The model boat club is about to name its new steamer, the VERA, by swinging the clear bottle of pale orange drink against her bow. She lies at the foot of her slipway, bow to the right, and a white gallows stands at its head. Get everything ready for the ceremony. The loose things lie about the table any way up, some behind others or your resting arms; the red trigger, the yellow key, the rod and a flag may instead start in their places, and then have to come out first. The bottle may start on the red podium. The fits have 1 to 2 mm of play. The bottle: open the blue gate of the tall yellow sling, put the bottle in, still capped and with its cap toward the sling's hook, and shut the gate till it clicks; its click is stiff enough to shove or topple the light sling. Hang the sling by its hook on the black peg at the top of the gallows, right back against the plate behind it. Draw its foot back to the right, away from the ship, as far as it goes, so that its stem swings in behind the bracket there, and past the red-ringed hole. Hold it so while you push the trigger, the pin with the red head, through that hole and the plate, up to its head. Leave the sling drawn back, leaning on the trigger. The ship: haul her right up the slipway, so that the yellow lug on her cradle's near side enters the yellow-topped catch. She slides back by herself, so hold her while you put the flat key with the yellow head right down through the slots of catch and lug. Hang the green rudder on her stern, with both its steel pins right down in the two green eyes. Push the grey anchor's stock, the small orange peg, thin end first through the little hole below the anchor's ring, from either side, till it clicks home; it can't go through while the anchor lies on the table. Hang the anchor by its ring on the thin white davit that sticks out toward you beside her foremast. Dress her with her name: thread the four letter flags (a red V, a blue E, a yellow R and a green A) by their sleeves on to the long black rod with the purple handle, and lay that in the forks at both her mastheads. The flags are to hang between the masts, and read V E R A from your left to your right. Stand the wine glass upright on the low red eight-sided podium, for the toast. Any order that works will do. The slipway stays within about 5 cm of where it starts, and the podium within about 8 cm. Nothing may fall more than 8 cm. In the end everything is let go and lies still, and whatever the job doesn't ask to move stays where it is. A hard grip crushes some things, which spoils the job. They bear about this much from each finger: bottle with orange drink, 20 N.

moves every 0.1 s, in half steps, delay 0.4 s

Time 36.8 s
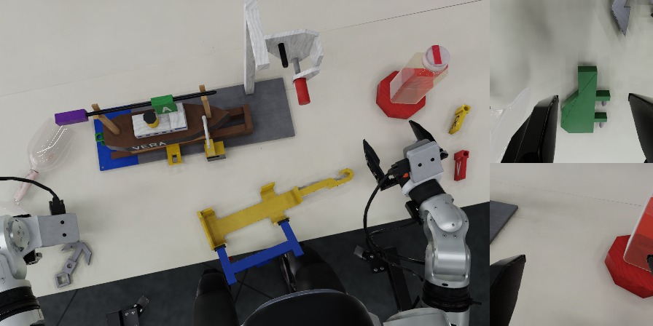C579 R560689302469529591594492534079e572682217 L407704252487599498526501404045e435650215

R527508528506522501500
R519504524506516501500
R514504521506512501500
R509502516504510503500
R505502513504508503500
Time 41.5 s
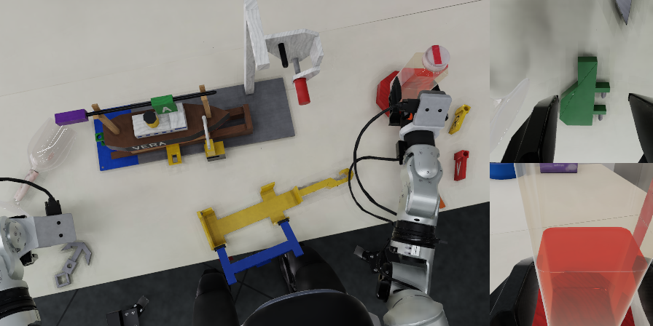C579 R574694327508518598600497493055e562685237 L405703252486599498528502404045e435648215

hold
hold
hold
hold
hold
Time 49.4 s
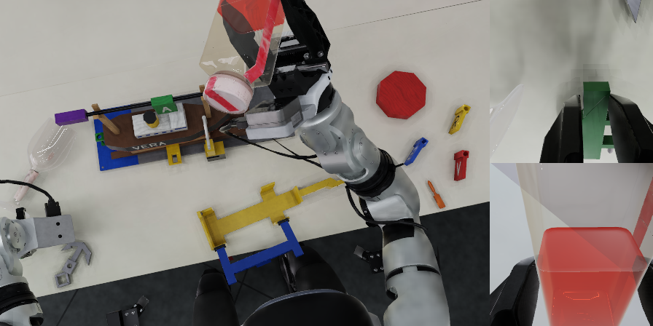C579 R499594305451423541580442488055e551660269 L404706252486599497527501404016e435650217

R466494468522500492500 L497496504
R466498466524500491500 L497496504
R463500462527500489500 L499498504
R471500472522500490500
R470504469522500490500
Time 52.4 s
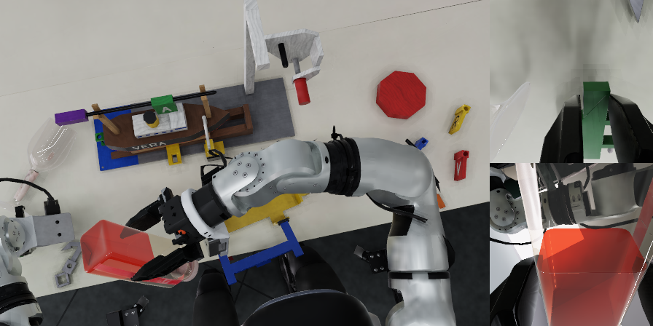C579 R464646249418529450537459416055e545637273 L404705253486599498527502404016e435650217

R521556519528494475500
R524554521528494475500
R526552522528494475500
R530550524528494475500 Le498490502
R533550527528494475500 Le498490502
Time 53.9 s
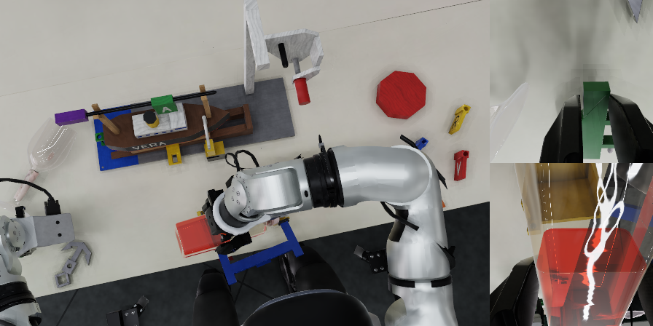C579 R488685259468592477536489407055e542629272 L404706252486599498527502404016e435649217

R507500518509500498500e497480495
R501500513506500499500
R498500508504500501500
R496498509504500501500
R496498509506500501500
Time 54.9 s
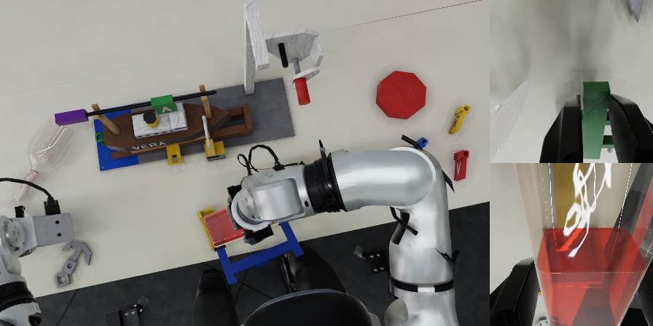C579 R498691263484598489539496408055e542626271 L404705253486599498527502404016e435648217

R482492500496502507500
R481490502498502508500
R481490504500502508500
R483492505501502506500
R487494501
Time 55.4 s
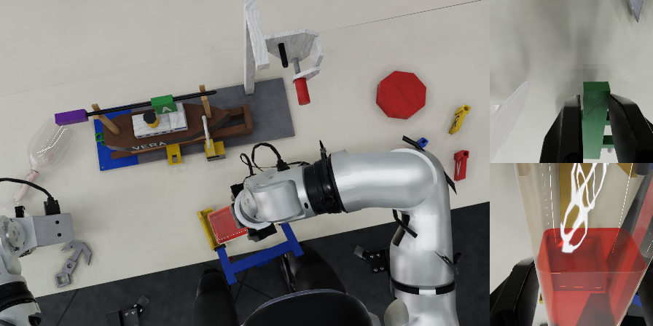C579 R499691265486599491540498408055e542624271 L404705253486599498527502404016e435648217

R492496500
R496498499
hold
hold
hold
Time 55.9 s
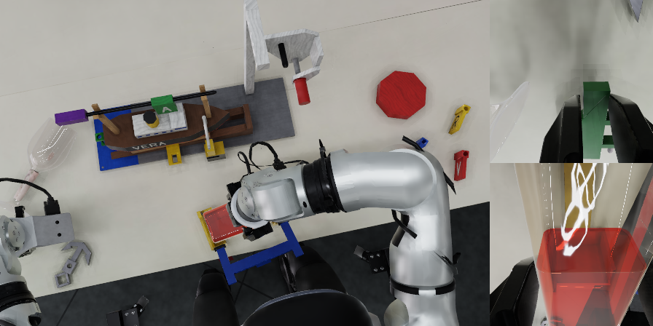C579 R497691265483598491539498408055e541624270 L404705253486599498527502404016e435648217

R500504500
R500508502500500498500
R500512502
R502518500
R504518503
R504518503
R504520503
R504518503e494498499
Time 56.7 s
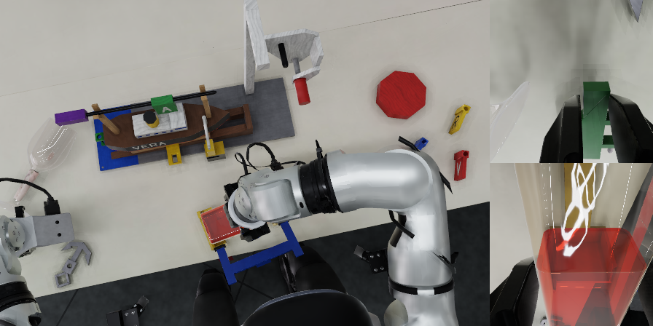C579 R496691265483598491539498408055e540625270 L404705253486599498527502404016e435648217

R504518503e492496498
R504518503
R504520499
R504520501
R506522501
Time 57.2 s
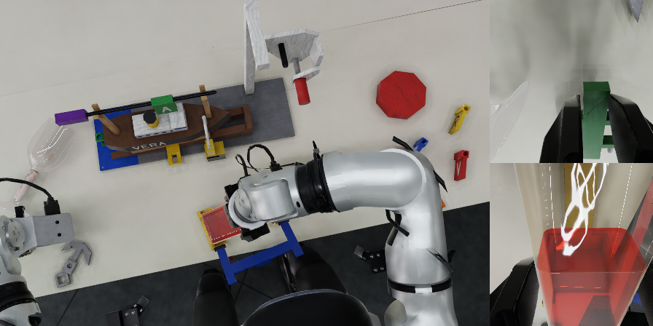C579 R496694265483598491540499408055e540626271 L404705253486599498527502404016e435648217

R504520501
R504518503
R504518503
R504518501e492498498
R504518501e490498498
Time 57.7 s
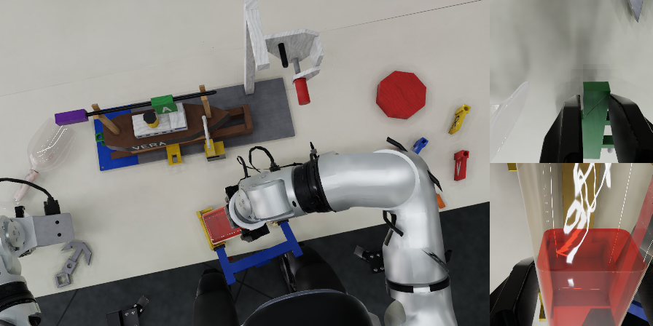C579 R496698265483598491539498408055e539627271 L404705253486599498527502404016e435648217

R506520501
R506518501
R506520501
R504520501
R504520501
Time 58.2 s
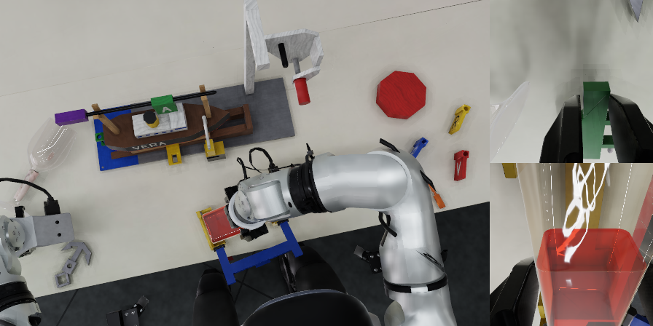C579 R496701265483598491540499408055e537628271 L404705253486599498527502404016e435648217

R505518503
R505520503e490502498
R505518503e490500498
R506518501
R506518501
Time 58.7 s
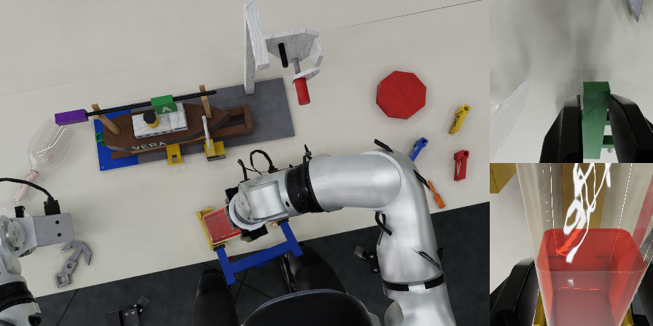C579 R496704265483598491539498408055e537630271 L404705253486599498527502404016e435648217

R506518499
R506514501
R506508501
R506506501
R506506499
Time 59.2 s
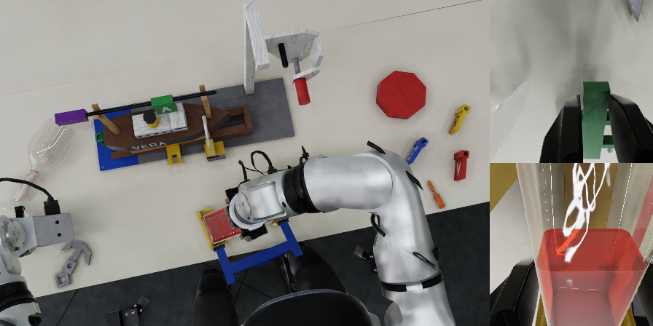C579 R496707265483598491540499408055e535631271 L404705253486599498527502404016e435648217

R506506499
R506506499
R506506499
R506504499
R506504499
R504502499
hold
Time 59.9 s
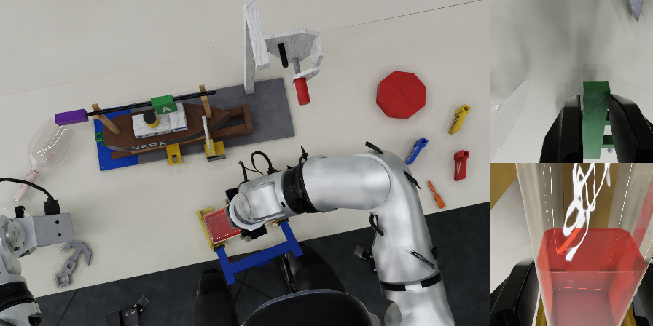C579 R496708265483598491539498408055e535632271 L404705253486599498527502404016e435648217

hold
R502502500500500500514 L504498501503492495490
R500500500500500500514 L506496501506484491490
R498498500500500500509 L511490504511474486490
R496496501 L515488505514468482490
R496496501 L519484508516464481490
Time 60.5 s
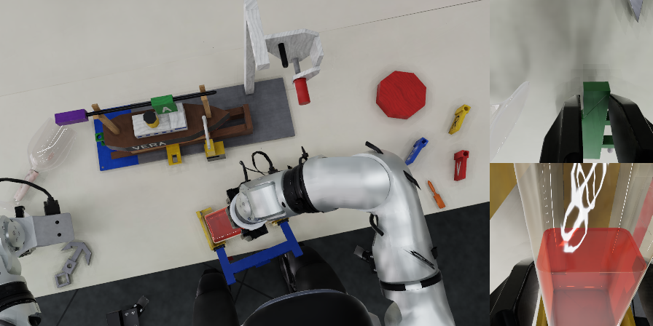C579 R497709265483598491539499408057e535632271 L404705253486599498527502404016e435648217

R496498499 L522484513519462479490
R498486500 L521482517520462482490
R500476502e499472494 L523480519522462482490
R504462503e506460493 L524478523524464484490
R508460500500502502500 L527476526526464485490
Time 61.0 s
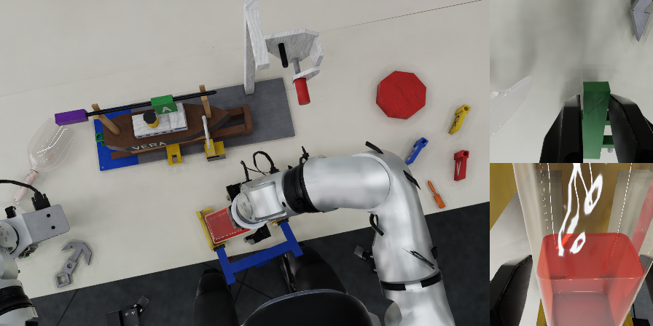C579 R497709266484598491539498408068e535632271 L407703253496600505547506412016e435648215

R513458499 L528474530528466485490
R511456498 L530472535529466488490
R507458497496502499495 L531470539531466488490
R505460495494506499495 L530470541531468490490
R493474493486520499490 L530468543533470490490
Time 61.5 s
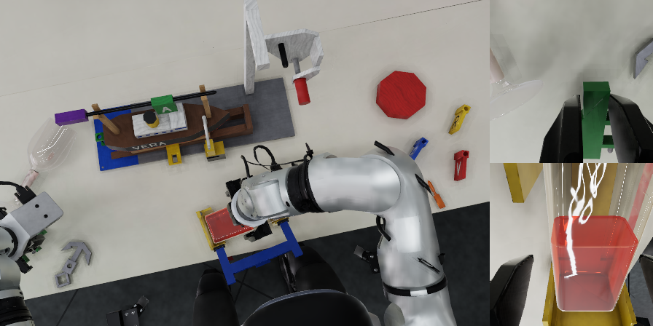C579 R497702267483598493539500408068e536626270 L411699257504598521571512430016e435645211

R484486489480532500490 L530466545537472491490
R476492489475540501490 L529466547538474492490
R476492489475542503490 L528464553540474492490
R475490491474544505490 L528466553540476492490
R475488491476544505490 L524468550540478492490
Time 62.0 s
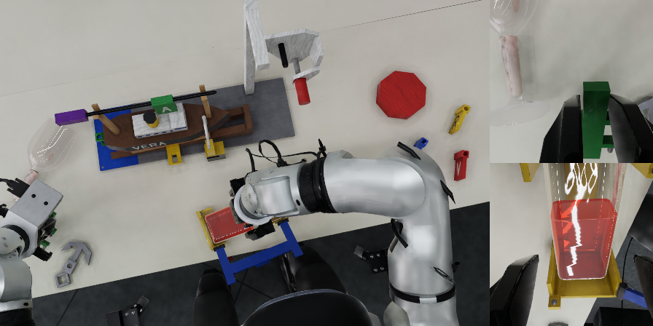C579 R498693266482598490534496406059e539620268 L418695265503591542587519453016e435643207

R475486493476542507490 L523470548540480492490
R476484495476542507490 L519472547540482492490
R478484498474544509490 L515474546540482492490
R478482498474544509490 L513474546540482492490
R480480498474542509490 L513474546543484490490
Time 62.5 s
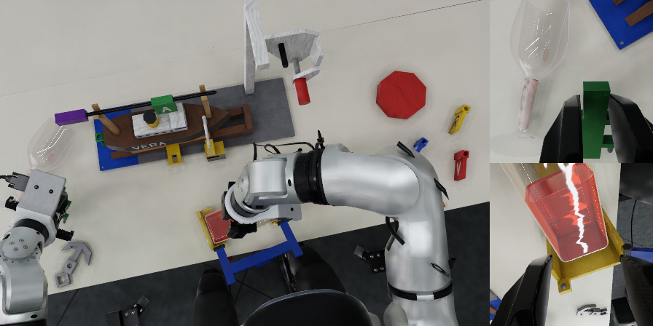C579 R493692263475595479505480402041e538622269 L423689275498575566595523477016e435648205

R480480500476542509490 L511476545543484490490
R479480502475542511490 L508478542543484488490
R479478502475542511490 L506480542543484488490e521544508
R484478501473540511491 L501486537541484488490
R485478501471540510493 L503488537541486488490
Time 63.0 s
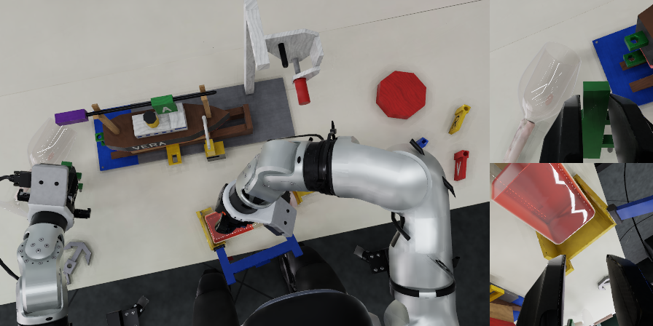C579 R489689262463589472477462410023e541623270 L427686285493553584598518497016e438660205

R487480503471540510495 L501490535540486486490
R489482504472540508495 L499490533540486486490
R491482506472540508500 L500492520526490491490
R491482506471540510500 L502492511513496499490
R492482509471540510500e532520503 L504492503
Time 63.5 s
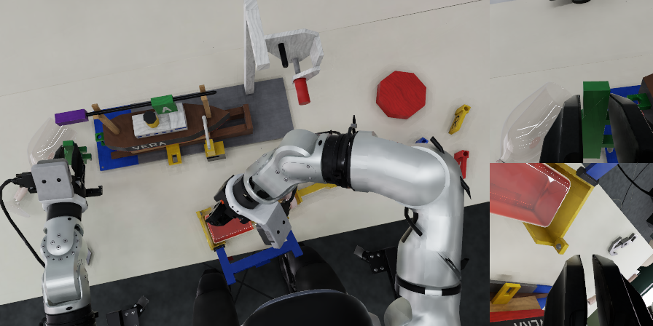C579 R486684263448580471456445429004e547625271 L428684294486527595599505514016e444670207

R494484509469538510500e532520503 L508494502
R493484505480524508505 L508494502
R493484507480522506500 L508494502
R496486507476526507500 L506494501
R496488507480524506500 L504498501
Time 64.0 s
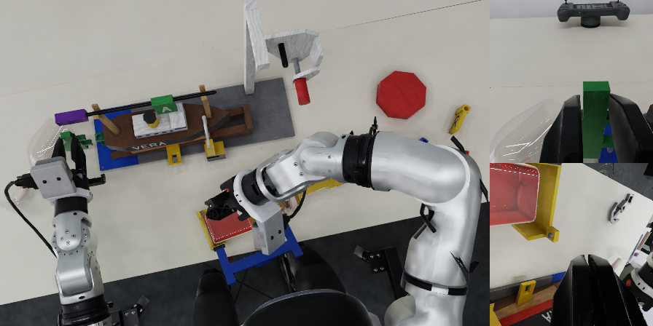C579 R485681264435571473442430457000e553627271 L427683298481515597598498520016e447674209

R498488508480524508500
R500488508476528509500
R500490508478522508500
R496492501487510503500
R494494499495502503500
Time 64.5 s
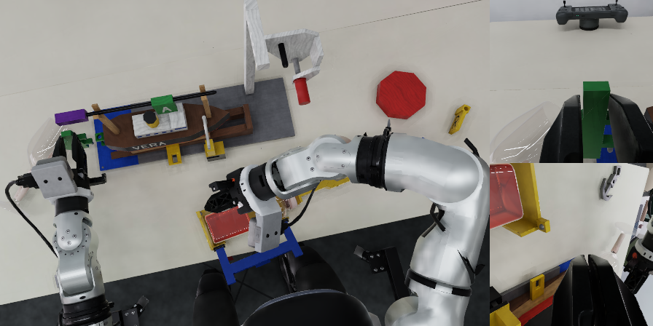C579 R484679267427564477439423479000e557629271 L427682298481514597598498519016e447674209

R497496495
R496496497
R496496499
R498496502
hold
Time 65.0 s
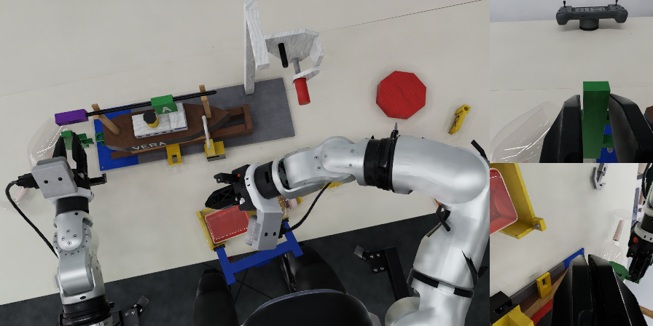C579 R485678268423560479440420492000e559630271 L427682298481514597598498519016e447675209

hold
hold
hold
R503498505487512501500
R506494509476524505500 L500500500
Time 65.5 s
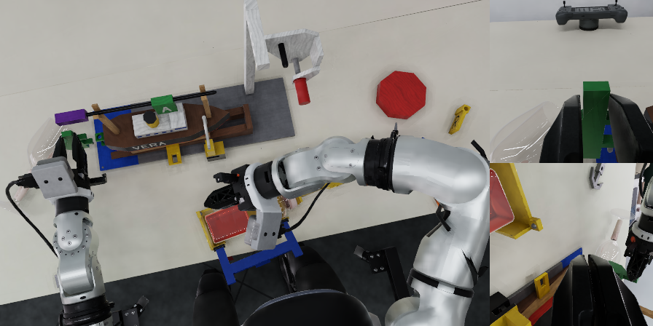C579 R484678268422559479441420493000e560630271 L427682298481514597598498519016e447675209

R507492514470532506500
R508494512468532508500
R509496514466532507500
R511496515466530507500
R514496513466528507500
R516498511464528507500
R516502510462528506500
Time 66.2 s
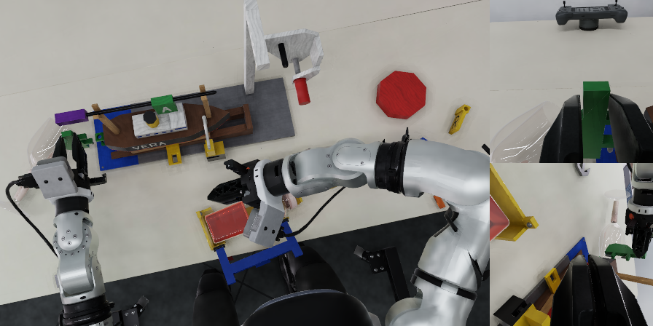C579 R486677270416552484445418519000e563631270 L427682298481514597598498519016e447675209

R518504510462526506500
R521506508462524506500
R521504508462524506500
R522504504460522508500
R524506503460522508500e525520487
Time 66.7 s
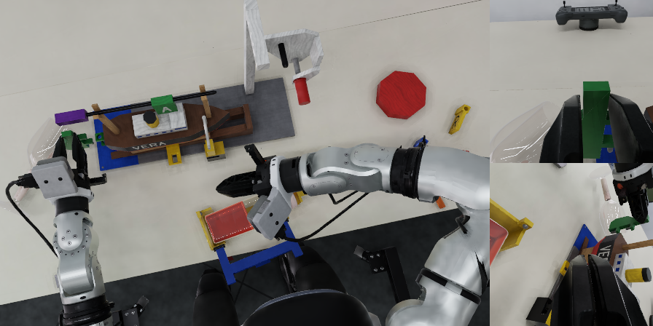C579 R489676274411544491458425552000e569634268 L427682298481514597598498519016e447675209

R526508501460520508500
R524504501460518508500
R523502497459516510500
R525506497457516510500
R529512496458516508500
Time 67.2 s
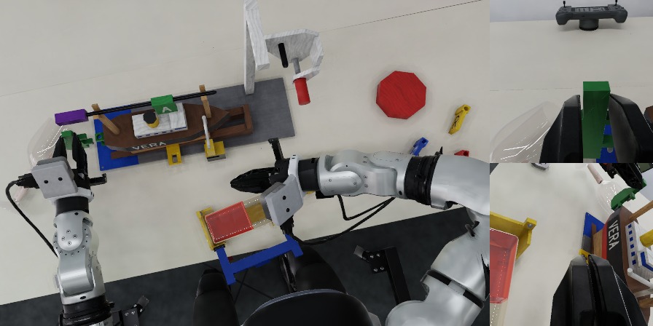C579 R495678276407537497475444579000e574637266 L427682298481514597598498519016e447675209

R529512496458516508500
R532514494458516508500
R532514492457514510500
R533516488455514509500
R535514487455512509500
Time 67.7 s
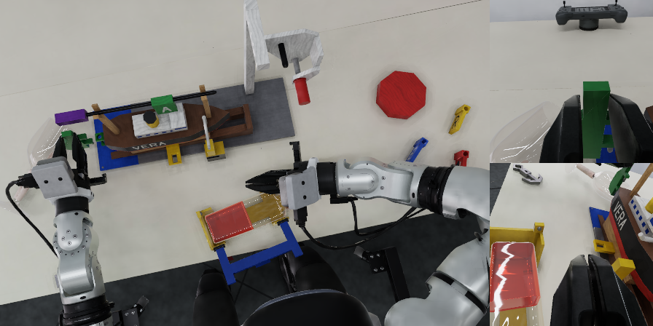C579 R500679276405530500490470595000e578640262 L427682298481514597598498519016e447675209

R536514485455512509500
R536516483455510509500
R535518479455510509500
R537518477455510509500
R538518473455510509500
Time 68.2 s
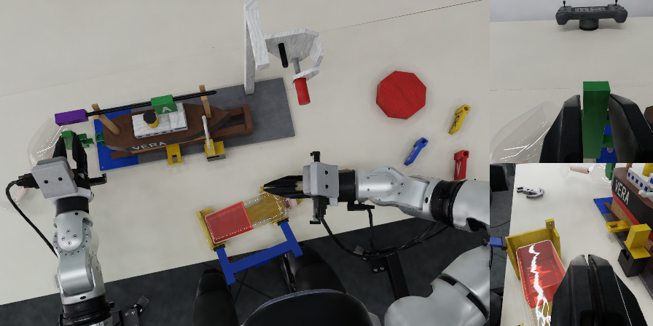C579 R508682275403524502503502600000e582642259 L427682298481514597598498519016e447675209

R539516469453508511500
R538516463453508511500
R537518461453508511500
R538518453453508509500
R539518451453508509500e519508469
